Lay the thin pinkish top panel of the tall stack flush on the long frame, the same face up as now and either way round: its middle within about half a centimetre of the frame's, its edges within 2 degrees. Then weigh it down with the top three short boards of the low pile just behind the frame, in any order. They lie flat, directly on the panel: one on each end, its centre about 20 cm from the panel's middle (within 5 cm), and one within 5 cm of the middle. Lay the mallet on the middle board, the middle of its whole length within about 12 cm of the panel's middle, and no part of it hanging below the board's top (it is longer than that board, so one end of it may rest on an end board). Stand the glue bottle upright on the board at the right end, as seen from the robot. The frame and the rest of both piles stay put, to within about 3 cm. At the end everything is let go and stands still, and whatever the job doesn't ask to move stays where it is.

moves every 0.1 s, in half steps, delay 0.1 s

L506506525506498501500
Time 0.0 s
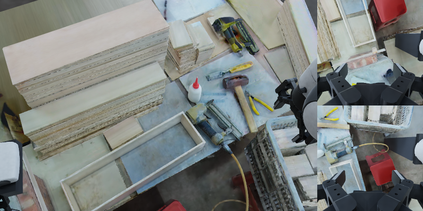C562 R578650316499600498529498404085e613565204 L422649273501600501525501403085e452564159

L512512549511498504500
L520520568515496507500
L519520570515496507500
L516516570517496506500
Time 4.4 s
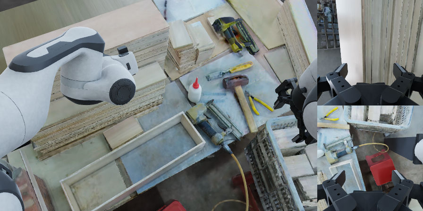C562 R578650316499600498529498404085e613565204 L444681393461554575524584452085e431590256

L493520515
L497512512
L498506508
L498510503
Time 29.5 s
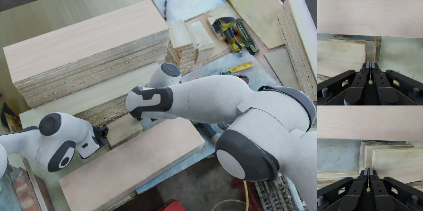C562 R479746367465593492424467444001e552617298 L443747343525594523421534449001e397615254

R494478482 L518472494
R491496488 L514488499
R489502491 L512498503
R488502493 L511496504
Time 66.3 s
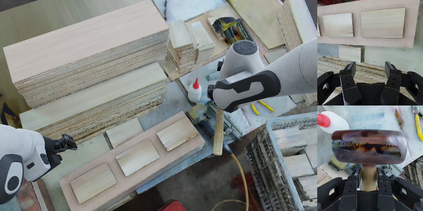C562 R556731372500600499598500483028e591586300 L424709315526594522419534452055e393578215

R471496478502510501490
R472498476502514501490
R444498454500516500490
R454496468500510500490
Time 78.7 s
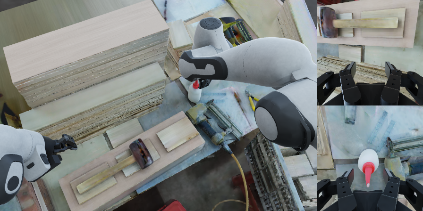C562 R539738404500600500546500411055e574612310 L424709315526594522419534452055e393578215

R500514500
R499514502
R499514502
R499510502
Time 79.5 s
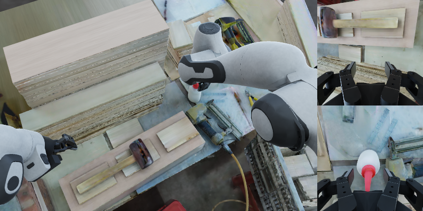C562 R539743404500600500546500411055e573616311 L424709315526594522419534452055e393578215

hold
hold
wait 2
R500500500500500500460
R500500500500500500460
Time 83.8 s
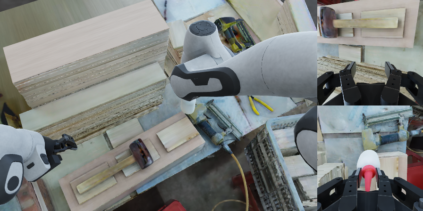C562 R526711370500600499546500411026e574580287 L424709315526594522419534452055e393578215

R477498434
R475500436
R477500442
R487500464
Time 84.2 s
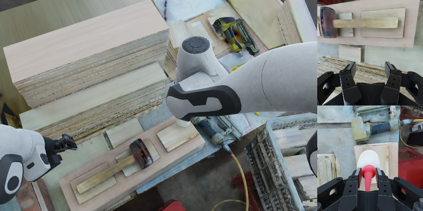C562 R521711356500600500546500411026e573576282 L424709315526594522419534452055e393578215

R489506475
R492512479
R489514472
R488510477
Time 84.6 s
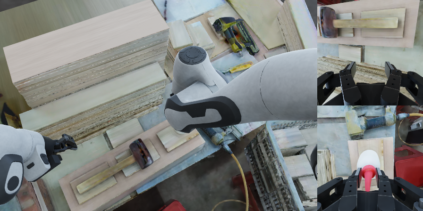C562 R519713351500600500546500411026e573575279 L424709315526594522419534452055e393578215

R494504487
R498506496
R498512499
R498516499
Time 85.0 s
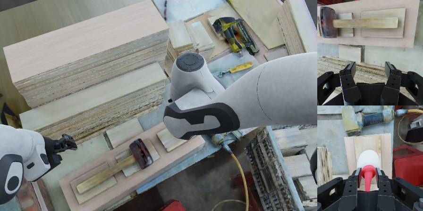C562 R518714348500600500546500411026e572575279 L424709315526594522419534452055e393578215

R497518501
R497512501
R496508502
R496508502
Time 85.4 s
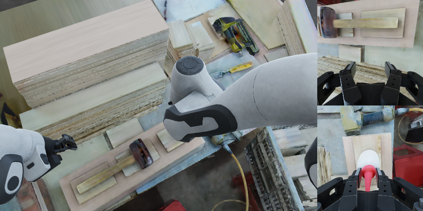C562 R518717348500600500546500411026e571576280 L424709315526594522419534452055e393578215

R498506503
R498504503
R498500503
R498502503
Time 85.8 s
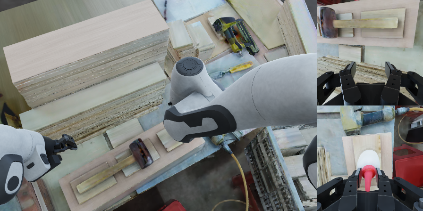C562 R518717348500600500546500411026e571576280 L424709315526594522419534452055e393578215

R498502503
hold
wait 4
R500500500500500500534
R500500500500500500534
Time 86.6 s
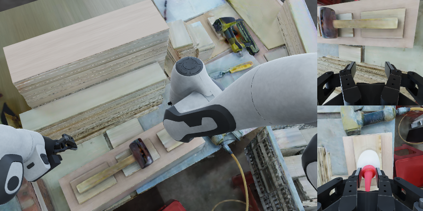C562 R518718349500600500546500411026e571577280 L424709315526594522419534452055e393578215

R500498500500500500534
R501498498500500500526
R501484498498500499518
R501470498498500499509
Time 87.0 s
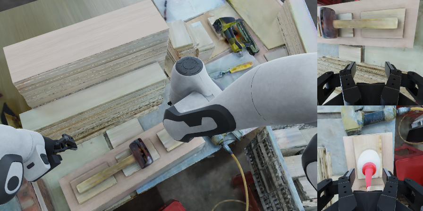C562 R518717349500600500546500411059e572576279 L424709315526594522419534452055e393578215

R501440498
R501422498
R502404497
R502400497
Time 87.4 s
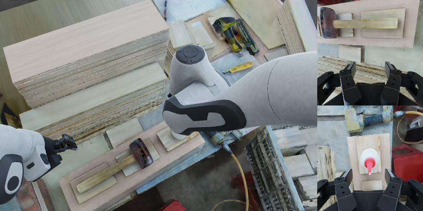C562 R518701349500600500546500411060e577570273 L424709315526594522419534452055e393578215

R529406487
R556412480
R547452484
R514486492
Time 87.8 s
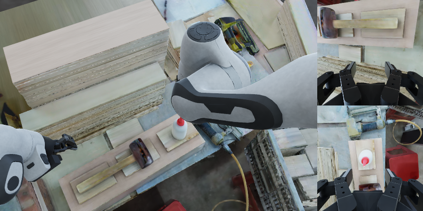C562 R526683347500600500546500411060e584564265 L424709315526594522419534452055e393578215

R489514498
R493510500
R501496503
R503496499
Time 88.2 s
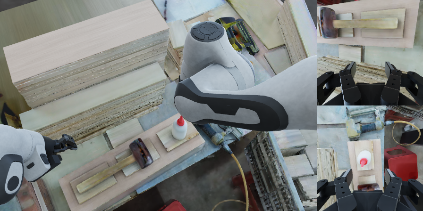C562 R525685347500600500546500411060e585563264 L424709315526594522419534452055e393578215

hold
hold
hold
hold
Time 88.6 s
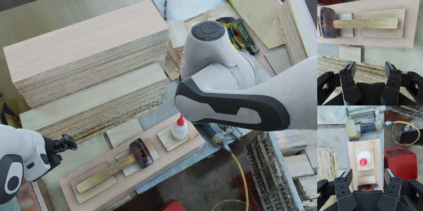C562 R525685346500600499546499411060e585563263 L424709315526594522419534452055e393578215

hold
hold
hold
hold
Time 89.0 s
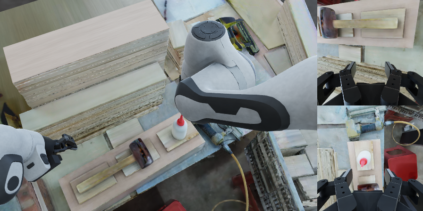C562 R525685346500600499546499411060e585563263 L424709315526594522419534452055e393578215

hold
hold
hold
hold
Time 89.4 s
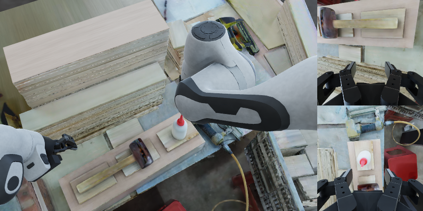C562 R525685346500600499546499411060e585563263 L424709315526594522419534452055e393578215

hold
hold
hold
hold
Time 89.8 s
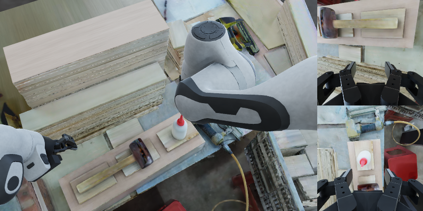C562 R525685346500600499546499411060e585563263 L424709315526594522419534452055e393578215

done
